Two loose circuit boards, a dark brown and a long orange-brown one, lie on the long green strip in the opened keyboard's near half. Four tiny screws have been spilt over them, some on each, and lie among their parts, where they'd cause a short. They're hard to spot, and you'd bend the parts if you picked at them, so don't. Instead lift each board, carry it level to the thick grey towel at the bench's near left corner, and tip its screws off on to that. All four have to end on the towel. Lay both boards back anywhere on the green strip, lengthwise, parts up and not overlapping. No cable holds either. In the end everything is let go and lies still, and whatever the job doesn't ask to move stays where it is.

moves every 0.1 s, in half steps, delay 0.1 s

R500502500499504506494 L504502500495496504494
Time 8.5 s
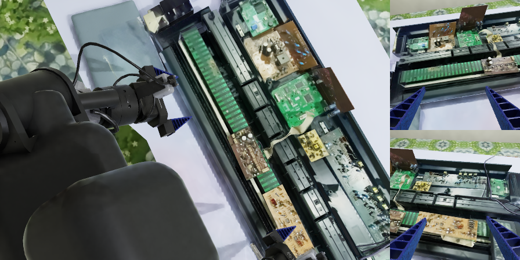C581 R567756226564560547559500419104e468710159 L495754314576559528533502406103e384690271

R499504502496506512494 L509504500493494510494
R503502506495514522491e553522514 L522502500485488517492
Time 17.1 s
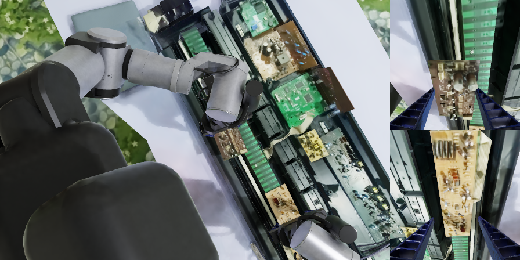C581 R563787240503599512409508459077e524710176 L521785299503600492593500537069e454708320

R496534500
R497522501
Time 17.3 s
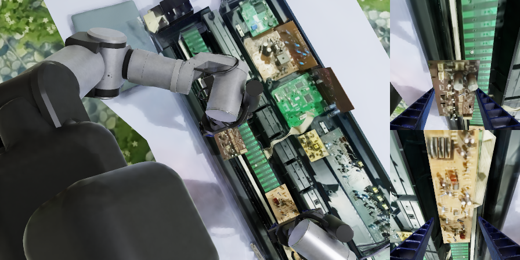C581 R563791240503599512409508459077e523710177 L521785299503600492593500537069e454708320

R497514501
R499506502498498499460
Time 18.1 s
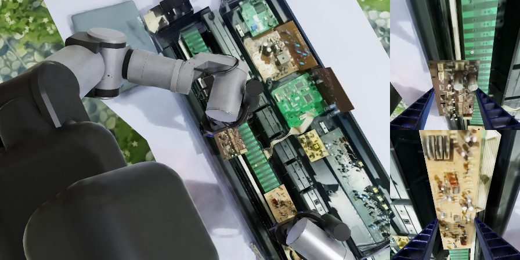C581 R563793239503599512409508459062e523710178 L521785299503600492593500537069e454708320

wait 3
R500492500
R500484500
R500486500
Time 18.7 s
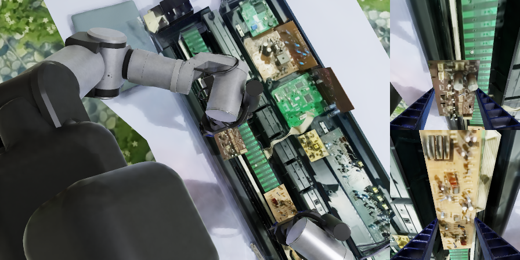C581 R563793240503599512409508458062e523710178 L521785299503600492593500537069e454708320

R501486498
R499484497
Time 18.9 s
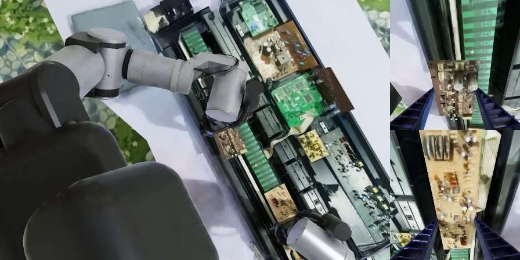C581 R563791240503599512409508458062e523710177 L521785299503600492593500537069e454708320

R501486498
R500486500
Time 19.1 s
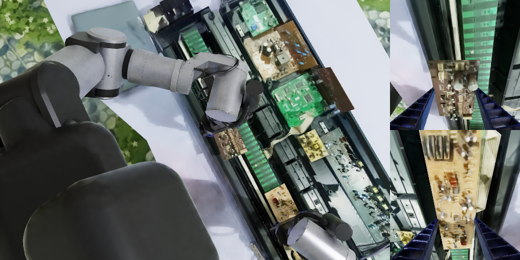C581 R563790240503599512409508458062e523710177 L521785299503600492593500537069e454708320

R501482498
R501486498
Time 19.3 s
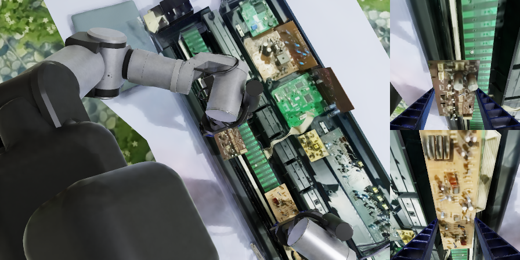C581 R563788240503599512409508458062e524710177 L521785299503600492593500537069e454708320

R503494499
hold
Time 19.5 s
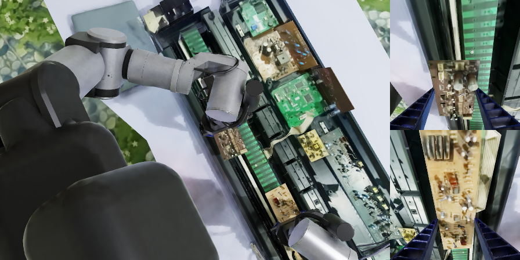C581 R563787240503599512409508458062e524710176 L521785299503600492593500537069e454708320

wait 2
R495498504 L489500508
R491498513 L478500516500502500490
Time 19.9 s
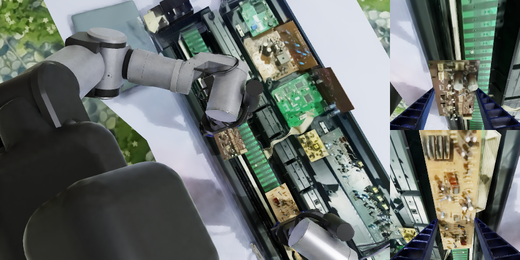C581 R563787240503599512409508459062e524710177 L521785299503600492593500537069e454708320

R482498534500498500490 L452502536500506500490
R476496546 L437502548500508500490
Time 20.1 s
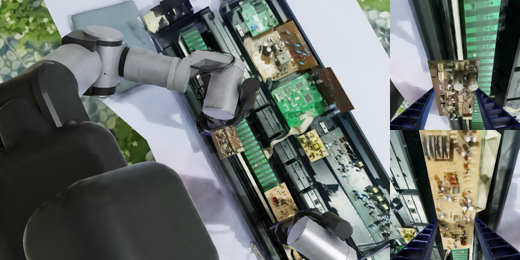C581 R562787241503599511409508459062e524710178 L518785301503600492594500535069e451708321

R468496558500496500490 L415502564502510501490
R465496563500494500490 L405500570502512501490
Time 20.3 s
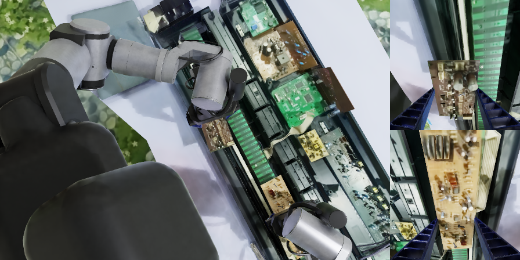C581 R559787246503599512409508458062e523711181 L511785306503600492595500532069e444706325

R462496568 L398502575502512501490
R463496567 L399502574500512500490
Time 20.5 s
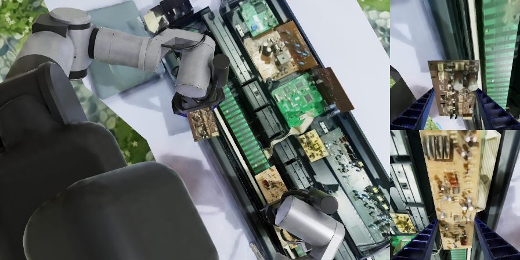C581 R555786253503599512410508457062e523711186 L501785313503600492596500527069e435703329

R465504558500496500490 L398500575500512500490
R471512551e508492536 L398500575502510501490e418456511
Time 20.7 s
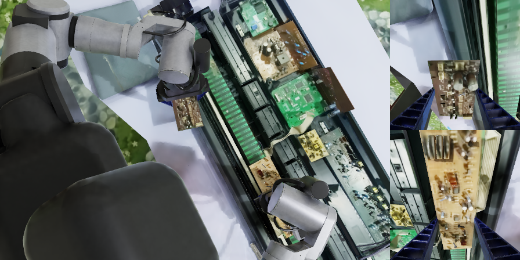C581 R552786260503599512411508456062e522711190 L491785320503600491598499522069e426698332

R481522537e514490525 L398500575501510503490e423456505
R486526527 L396500574501510503490
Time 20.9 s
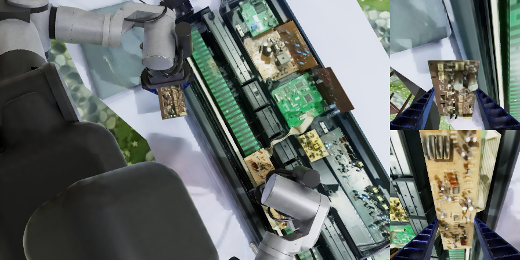C581 R549788264503599512411508456062e523711193 L481785327502600491599499517069e418693333

R491526513 L395502581504510502490
R495522509 L392502577501512503490
